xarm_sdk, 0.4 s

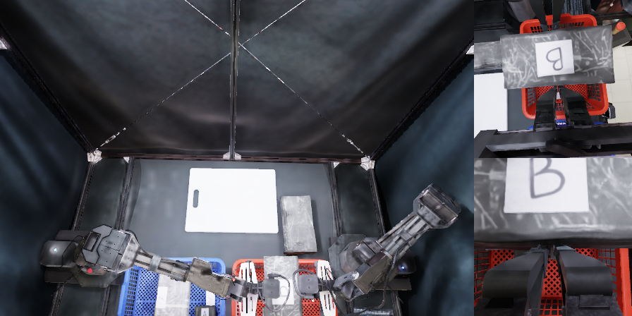R -113 -235 171, -3 49 -87, 100 0 -4, 0. L -121 -102 166, -1 -56 -83, -100 -1 1, 0. Camera -211 -1 1255, 46 -2 -89, 1 -100 3
right.set_servo_cartesian([-113.2, -235.4, 171.4, -177.6, -29.0, 89.1])
right.set_gripper_position(0)
left.set_servo_cartesian([-120.9, -102.2, 166.4, 179.0, -33.8, -88.9])
left.set_gripper_position(0)

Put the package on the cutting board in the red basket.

right.set_servo_cartesian([-129.8, -236.3, 170.2, -179.2, -30.1, 91.1])
left.set_servo_cartesian([-129.3, -121.4, 171.8, 179.6, -37.5, -89.0])
left.set_gripper_position(8)
